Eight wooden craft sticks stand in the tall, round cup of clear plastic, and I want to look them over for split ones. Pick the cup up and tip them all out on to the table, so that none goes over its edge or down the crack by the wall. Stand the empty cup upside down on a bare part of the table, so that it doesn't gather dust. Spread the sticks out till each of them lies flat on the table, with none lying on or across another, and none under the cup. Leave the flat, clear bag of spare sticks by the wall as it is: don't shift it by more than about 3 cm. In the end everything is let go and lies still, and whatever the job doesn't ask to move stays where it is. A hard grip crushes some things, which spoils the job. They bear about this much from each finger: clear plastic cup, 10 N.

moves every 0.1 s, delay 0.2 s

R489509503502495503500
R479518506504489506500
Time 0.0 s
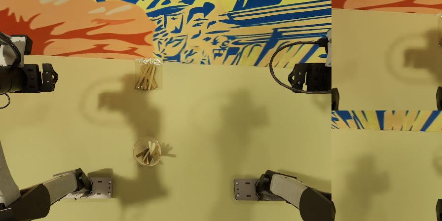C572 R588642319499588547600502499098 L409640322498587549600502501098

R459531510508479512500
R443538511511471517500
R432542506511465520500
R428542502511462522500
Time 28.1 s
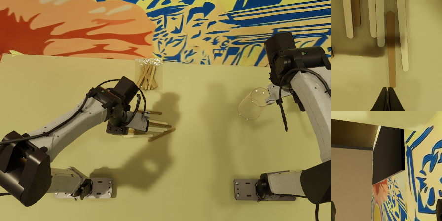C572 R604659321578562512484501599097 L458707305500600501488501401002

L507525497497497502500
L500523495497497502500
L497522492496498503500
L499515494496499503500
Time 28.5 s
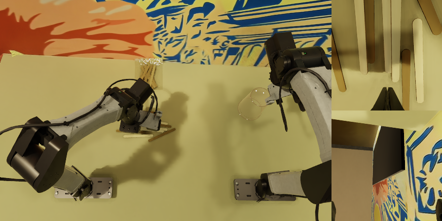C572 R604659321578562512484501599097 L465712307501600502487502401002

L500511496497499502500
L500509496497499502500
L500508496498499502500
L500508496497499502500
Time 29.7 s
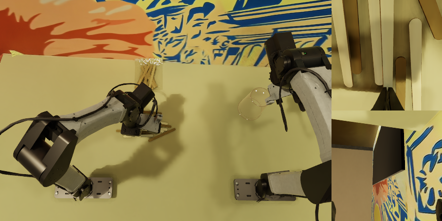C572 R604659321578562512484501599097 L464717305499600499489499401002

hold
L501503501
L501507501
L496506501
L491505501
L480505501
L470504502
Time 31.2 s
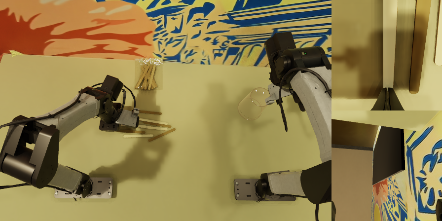C572 R604659321578562512484501599097 L445718310503600498492498400002

L479502497500504504500
L483502496500503504500
L487496500501501504500
L488491505503500504500
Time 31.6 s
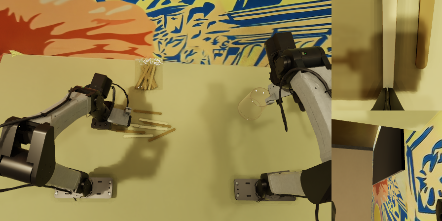C572 R604659321578562512484501599097 L439718311504600498489499401002

L491479507504500504500
L493467508504500503500
L517462514506501501519
L540462519509502500519
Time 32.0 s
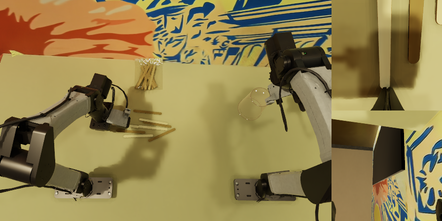C572 R604659321578562512484501599097 L438717309501600495488495401002

L558469515507501500509
L563476511505499500500
L564482511503497500500
L564484509502497500500
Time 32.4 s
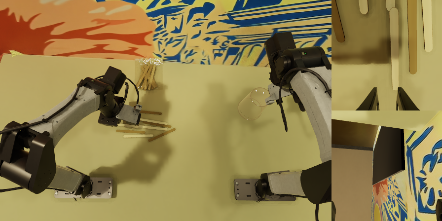C572 R604659321578562512484501599097 L452707312502600499482499402021

L565483510503497500500
L566482510503497500500
L540494506502496501500
L513506502501495502500
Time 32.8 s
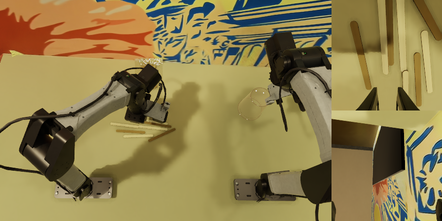C572 R604659321578562512484501599097 L474703313501600498479499402021

L497508501500496502500
L494506502501497502500
L494506502501498502500
L494505502
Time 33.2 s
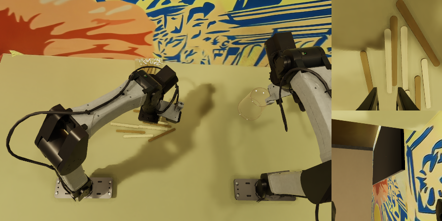C572 R604659321578562512484501599097 L482703312501600498480498402021

L494504503
L494504503
L494504503
L494503502
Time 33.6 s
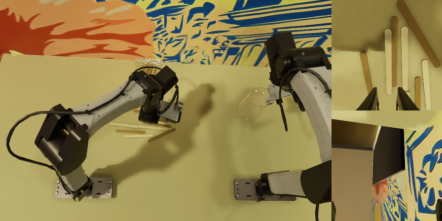C572 R604659321578562512484501599097 L482704312501600498481498402021

L496502502
L497501502
L498500502
L498500501
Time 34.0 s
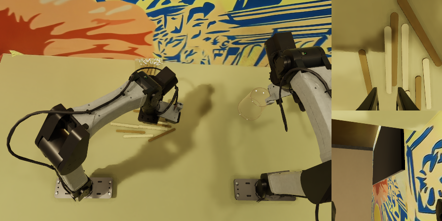C572 R604659321578562512484501599097 L481704312499600499481499402021

hold
hold
hold
hold
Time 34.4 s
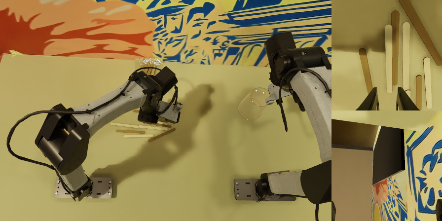C572 R604659321578562512484501599097 L481704313499600499481499402021

hold
L499510499500499500485
L498521498500499500485
L497529496499499501495
L497532496
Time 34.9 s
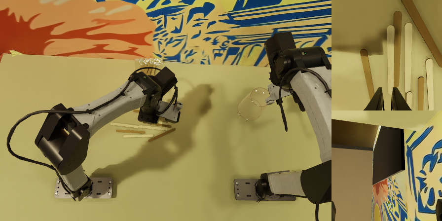C572 R604659321578562512484501599097 L481706313500600500482500402006

L498524497
L498516498
L500507499
L500504500
